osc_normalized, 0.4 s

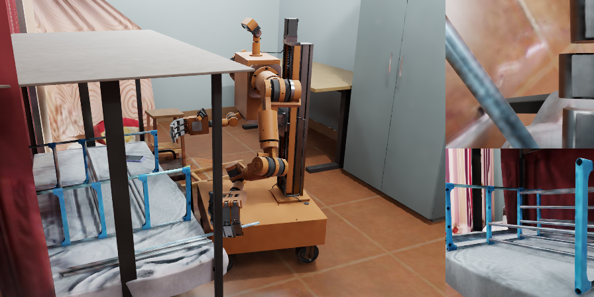R 321 -323 217, -5 99 12, -59 -12 80, 114, tips -131 -31 146, -225 -161 110, -204 -194 105, -174 -219 94. L 309 572 13, -1 0 -100, -41 91 1, 35, tips -135 61 127, -131 103 125, -106 129 124, -83 154 110. Base. Camera 585 2128 964, -17 -92 -34, -98 18 0

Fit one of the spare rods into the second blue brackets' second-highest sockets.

[0.000, 0.000, 0.000, 0.000, 0.000, 0.000, -0.99, 0.000, 0.000, 0.000, 0.000, 0.000, 0.000, 0.000, 0.000, 0.000, 0.000, 0.000, 0.000, 0.000, 0.001, -0.021, -0.001, -0.001, -0.009, 0.44, 0.000, 0.000, 0.000, 0.000, 0.000, 0.000, 0.000, 0.000, 0.000, 0.000, 0.000, 0.000, 0.000, 0.000, 0.000]
